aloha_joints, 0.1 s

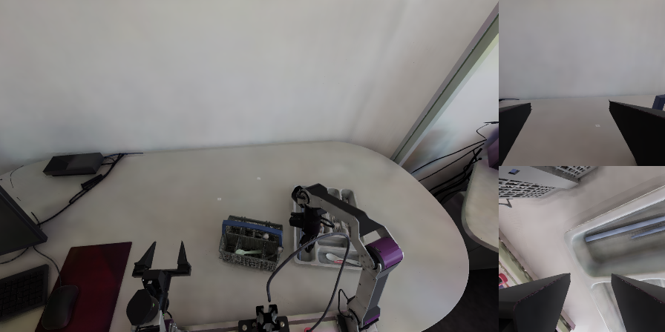R joints 19 107 74 -77 -6 -39, 238 -200 94, -36 -2 -93, 78 -56 -29, 44. L joints 4 0 2 -1 8 0, 236 284 224, 100 -6 3, -6 -100 -2, 87. Camera -56 38 906, 66 -4 -75, -8 -100 -2
[0.072, 0.008, 0.035, -0.012, 0.143, 0.001, 1.00, 0.328, 1.871, 1.299, -1.336, -0.112, -0.675, 0.51]

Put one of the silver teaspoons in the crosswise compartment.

[0.072, 0.008, 0.035, -0.012, 0.143, 0.001, 1.00, 0.295, 1.880, 1.339, -1.350, -0.217, -0.578, 0.51]
